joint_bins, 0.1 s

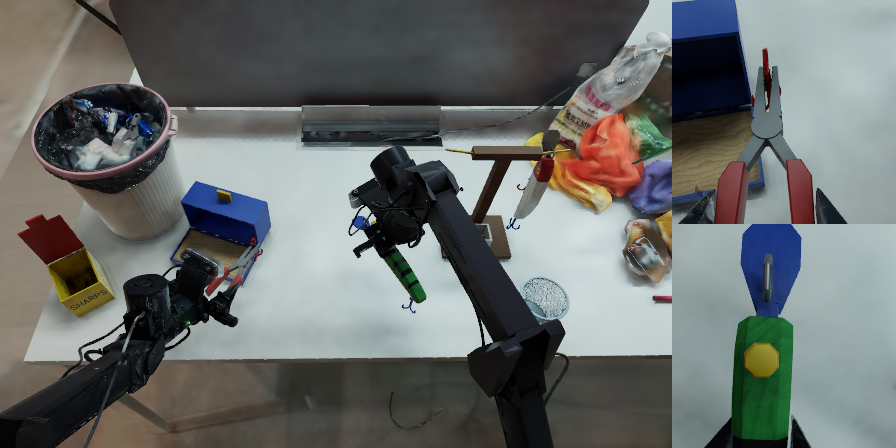R joints 26 133 143 -84 -1 -8, 451 -73 150, 20 13 -97, 57 -82 1, 24. L joints -2 83 33 20 23 13, 386 232 97, 78 -40 -48, -44 -90 3, 47. Camera -1 6 867, 57 2 -82, 5 -100 1

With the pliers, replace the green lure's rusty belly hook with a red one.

128 128 128 128 128 128 0 116 139 139 126 131 132 5
